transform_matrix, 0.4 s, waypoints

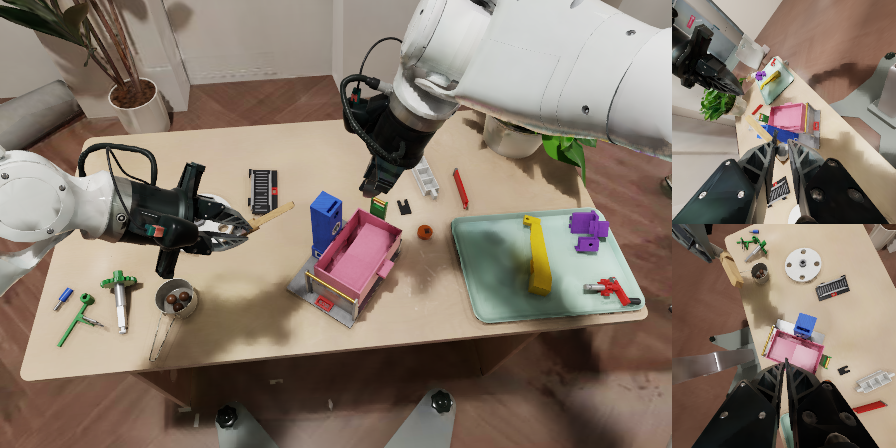R 468 -55 297, -4 31 -95, 95 -27 -13, 0. L 406 135 298, 18 -72 -67, -74 35 -58, 12. Camera 83 16 816, 53 -2 -85, -5 -100 0
right matrix: 0.295 0.955 -0.042 0.468 0.912 -0.268 0.310 -0.055 0.284 -0.130 -0.950 0.297; gripper: 0.000
left matrix: -0.654 -0.735 0.178 0.406 -0.594 0.354 -0.722 0.135 0.468 -0.578 -0.668 0.298; gripper: 0.012

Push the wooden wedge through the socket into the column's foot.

right matrix: 0.160 0.987 0.001 0.510 0.949 -0.154 0.274 -0.002 0.271 -0.043 -0.962 0.254
left matrix: -0.432 -0.886 0.170 0.420 -0.676 0.193 -0.711 0.145 0.597 -0.422 -0.682 0.218; gripper: 0.000
